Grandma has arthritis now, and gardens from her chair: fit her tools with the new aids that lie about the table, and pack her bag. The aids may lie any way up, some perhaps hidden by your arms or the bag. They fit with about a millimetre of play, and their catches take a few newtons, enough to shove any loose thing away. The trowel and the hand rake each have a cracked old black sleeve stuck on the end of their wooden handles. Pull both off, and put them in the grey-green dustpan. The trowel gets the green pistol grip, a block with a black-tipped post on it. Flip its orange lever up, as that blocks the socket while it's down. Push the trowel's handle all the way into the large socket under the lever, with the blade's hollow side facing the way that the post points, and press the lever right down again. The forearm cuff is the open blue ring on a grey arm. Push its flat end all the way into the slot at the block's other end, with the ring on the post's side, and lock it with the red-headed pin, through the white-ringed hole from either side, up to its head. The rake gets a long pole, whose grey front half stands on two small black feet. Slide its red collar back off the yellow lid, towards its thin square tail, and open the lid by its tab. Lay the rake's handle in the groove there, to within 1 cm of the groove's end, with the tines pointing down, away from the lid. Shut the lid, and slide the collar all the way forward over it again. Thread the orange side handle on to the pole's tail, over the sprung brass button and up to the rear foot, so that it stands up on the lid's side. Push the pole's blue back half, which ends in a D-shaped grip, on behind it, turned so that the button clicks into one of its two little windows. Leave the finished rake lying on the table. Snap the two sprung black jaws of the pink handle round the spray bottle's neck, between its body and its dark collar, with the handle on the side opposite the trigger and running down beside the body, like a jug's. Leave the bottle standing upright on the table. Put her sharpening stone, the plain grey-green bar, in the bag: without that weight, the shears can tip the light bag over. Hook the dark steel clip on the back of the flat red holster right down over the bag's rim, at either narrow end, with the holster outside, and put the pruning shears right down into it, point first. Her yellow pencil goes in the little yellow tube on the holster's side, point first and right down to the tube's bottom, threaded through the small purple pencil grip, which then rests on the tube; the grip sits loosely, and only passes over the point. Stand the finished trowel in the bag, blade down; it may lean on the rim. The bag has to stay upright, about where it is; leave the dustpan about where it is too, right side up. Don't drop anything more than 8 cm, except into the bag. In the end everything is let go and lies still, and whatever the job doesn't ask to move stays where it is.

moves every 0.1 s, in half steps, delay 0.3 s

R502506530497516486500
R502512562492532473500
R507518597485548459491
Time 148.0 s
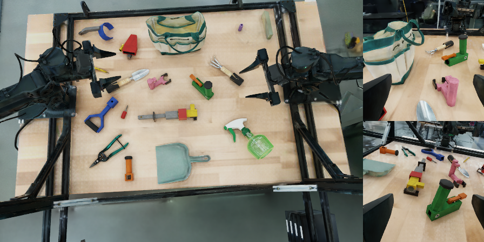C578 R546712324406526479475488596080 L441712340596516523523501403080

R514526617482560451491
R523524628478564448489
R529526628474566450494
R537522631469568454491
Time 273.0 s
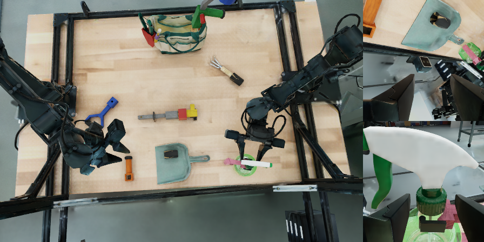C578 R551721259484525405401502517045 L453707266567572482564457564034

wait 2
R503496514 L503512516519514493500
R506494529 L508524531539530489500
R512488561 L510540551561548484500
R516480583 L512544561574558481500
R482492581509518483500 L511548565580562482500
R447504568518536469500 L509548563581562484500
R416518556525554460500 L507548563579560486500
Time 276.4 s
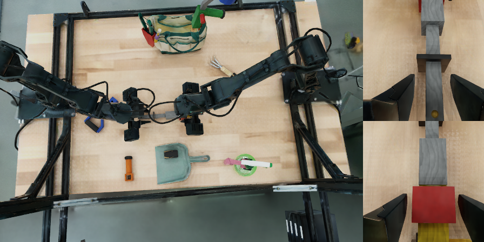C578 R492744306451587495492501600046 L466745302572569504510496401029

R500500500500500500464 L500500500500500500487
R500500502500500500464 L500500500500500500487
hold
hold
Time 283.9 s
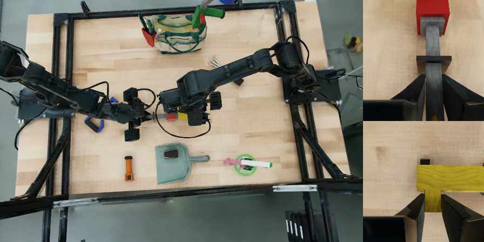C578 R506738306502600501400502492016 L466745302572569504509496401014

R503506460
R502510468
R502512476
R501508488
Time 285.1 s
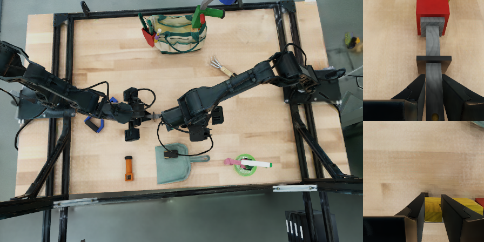C578 R507738294502600500400502492018 L466745302572569504509496400015

hold
hold
hold
hold
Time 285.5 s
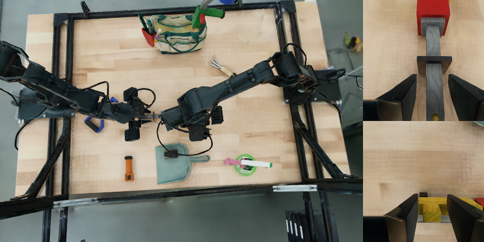C578 R506738295501600500400501492029 L466745302572569504510496401030

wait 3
R500484500 L490492499
R500466500 L480482499
R507442515500516500500 L460458495
R518428529500532498500 L446436492498502502500
R538460557498570498505 L477414484496504504500
R555496578498600498505 L516402475496504506500
R566518587498614496507 L538392469494506504500
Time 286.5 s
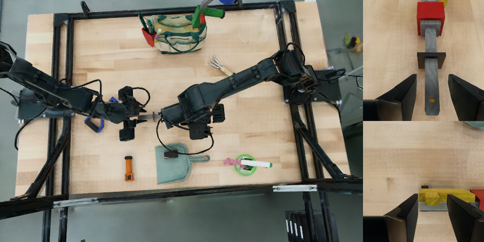C578 R507730296502600500400502498029 L461739302573569504509496400030

R564516585498614496500 L538394471494506506500
R566514579498614496506 L532410474494506506500
R569514577498612496500 L526426478496504504500
R571514573500614496506 L513462489
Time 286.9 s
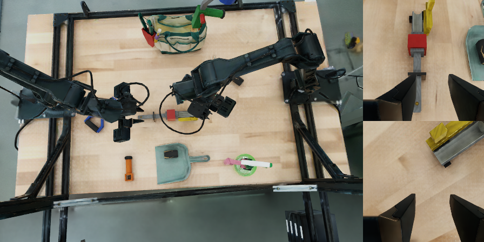C578 R516728312503600499421503561036 L464719297570571500506493400030

R573514571500612494500 L504488496
R575514568500612494506
R575514566500614494500
R564512553498596494505
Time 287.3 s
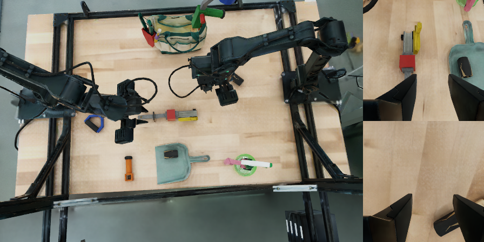C578 R530731331504600496497504600043 L468707293569573496504491401030

R553510540498578496500
R527504520500542498500
R510502505500514500500
hold
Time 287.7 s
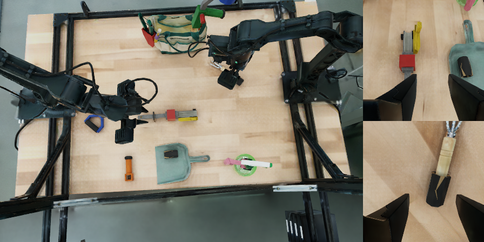C578 R542733344504600494556503583048 L468707293569573496504491401030

hold
hold
hold
hold
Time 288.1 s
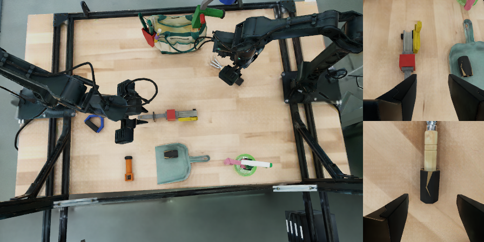C578 R544733346503600494566503575049 L468708293568573496504491401030

hold
R500518500
R500536500
R500552498502498498500
R502558496
R502556496
R502550496
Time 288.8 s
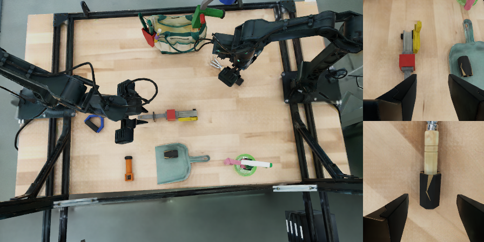C578 R544738346503600493566503575049 L468708293568573496504491401030

R502532498
R502520500
R500510500500500500460
R502504500500500500460
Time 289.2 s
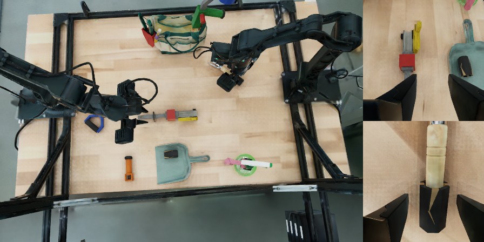C578 R544748345504600494565502576049 L468708293568573496504491401030

R502500500500500500462
R502500500500500500472
R500500500500500500472
R500500500500500500472
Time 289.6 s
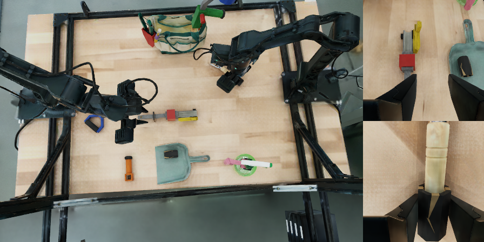C578 R545750345504600494565502576028 L468708293568573496504491401030

R500478500
R500454500
R498428500
R500416500
R500444500
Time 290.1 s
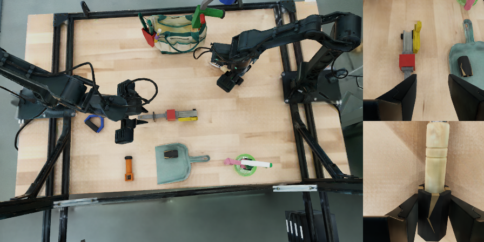C578 R544747345503600494565503576028 L468708293568573496504491401030

R502482500
hold
hold
hold
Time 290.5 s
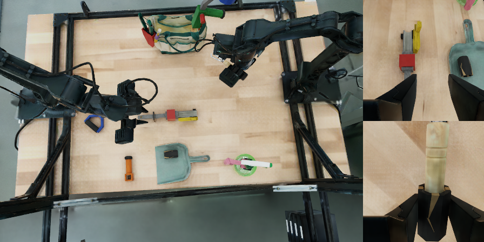C578 R545735345504600494565502576028 L468708293568573496504491401030

hold
R511474491501488512490 L504468500501506490500
R524448480504476524490 L506438496504514478500
R522416472507458541490 L510398495506522466500
R514396467510448551490 L514380495509524459500
R490384467514446555490 L514370495511524455506
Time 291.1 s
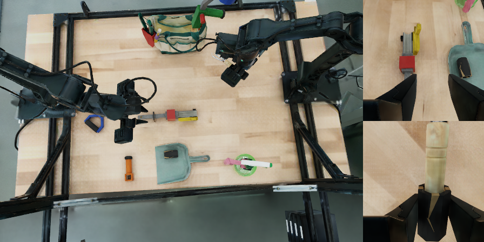C578 R546731344498600495562505578028 L468704293571570495501491400030

R470382468514448555490 L515372493513522453506
R452384468516450553490 L512370495516518451505
R442388466516452553490 L512370495518516451500
R434394463516456551490 L512370495520514451500
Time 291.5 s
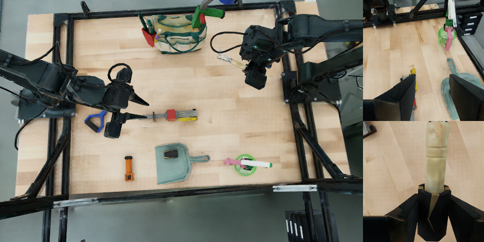C578 R547710336466594496528514595028 L471681292586549485483499401034

R431396461516460549490 L510370495520512451500
R429398457518464549490 L510370495522508449505
R427402455519466547490 L510370497524504448505
R423408454517470545490 L508390497519502455500
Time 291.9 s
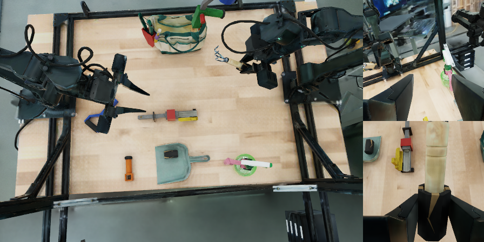C578 R534684327435575488488505599028 L474653290596516478475521406037

R421410452517472545490 L506410496515502465500
R418416448517476543490 L504452498507500480500
R416420446515478539490 L502482500505500492500
R412424445513480537490
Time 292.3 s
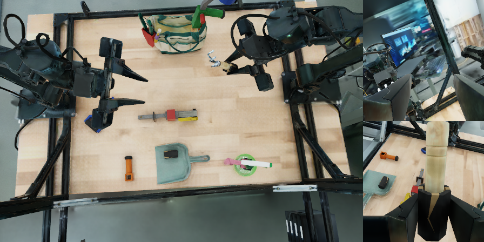C578 R522668318419555480470489595028 L476633289597491475480539410041

R410428445511482537490
R410432441512486535490
R410436439512486533490
R424446446508490527490
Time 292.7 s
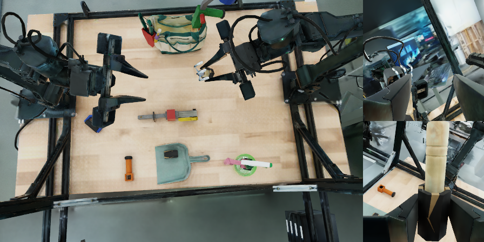C578 R503651305410532470461468586028 L477629289596486475482542411041

R435458457506492523490
R466476477503496512490
R488492495
hold
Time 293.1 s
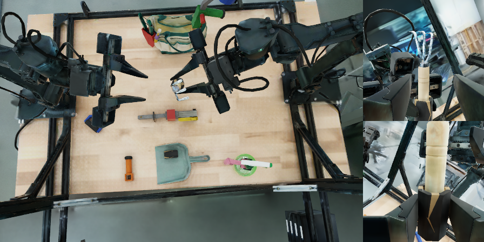C578 R488641294408516464461456581028 L477629289596486475482542411041

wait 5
L525498494502500498500
L549496488502502496500
L553494486
L547492487
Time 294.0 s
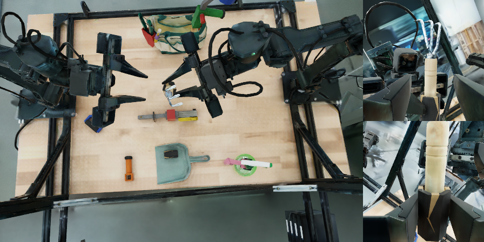C578 R486640293408515464461455580028 L478629289596486475483543411041

L533490490
L525492492
L512498497500500498460
L502500500500500498460
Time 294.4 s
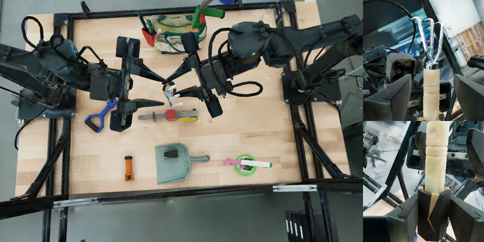C578 R486640293408515464461455580028 L487628286595485473482544412041

L500502498500500500472
L500498500500500500485
L500498500500500500485
L498500498500500500485
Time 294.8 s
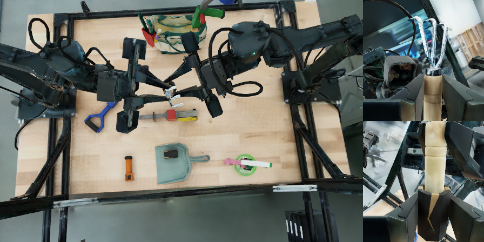C578 R486640293408515464461455580028 L490628286595485474483544412016

hold
hold
hold
hold
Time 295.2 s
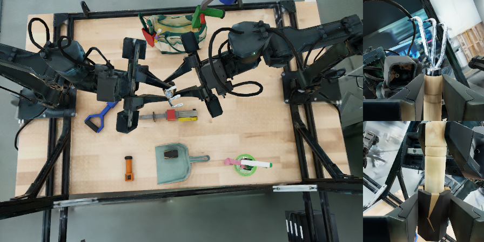C578 R486640293408515464461455580028 L490628286595485474483544412016

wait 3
R500506502
R500514506
R499522512
R499528514
R499534516 L500496498
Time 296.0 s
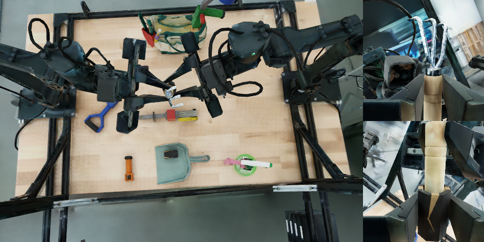C578 R486640293408514464461455580028 L490629286596485474483544412016

R499534516 L498494498
R497536518
R499538518
R499540518
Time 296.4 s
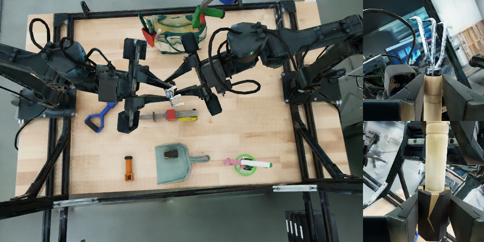C578 R487645296408514463461455580028 L490629286596485474483544412017

R499540518 L502504502
R499526512
R500510504 L502504500
hold
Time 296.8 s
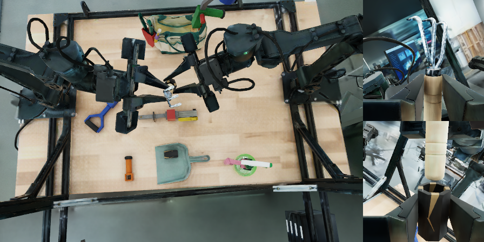C578 R486653300408514464461455581028 L489628286595484474483544412016

hold
hold
R499528480499498490490
R499554464497496482490
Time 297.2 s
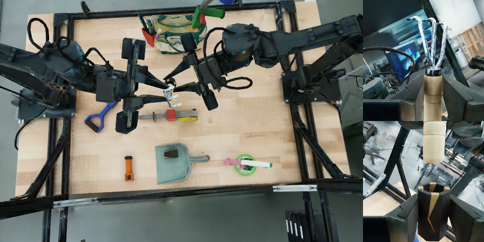C578 R486654301408515464462455581028 L489628286595485474483544412016

R498588446496494472490
R496604440494494466490
R499610434495496462490
R501610434495496462490
R501608434497496464490
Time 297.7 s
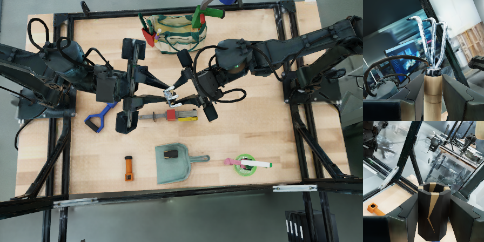C578 R486668291413529460452464580028 L489628286595485474483544412016

R501608432498496466490
R503608432501498464490
R505606432500498466490
R505606434502500466490
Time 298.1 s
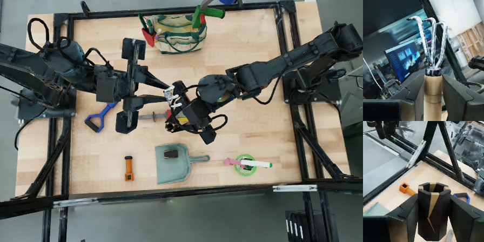C578 R486690278424549457442480579028 L489628286595485474483544412016

R505608432504500466490
R505606434506502466490
R507606432508502469490
R506602444508502475490
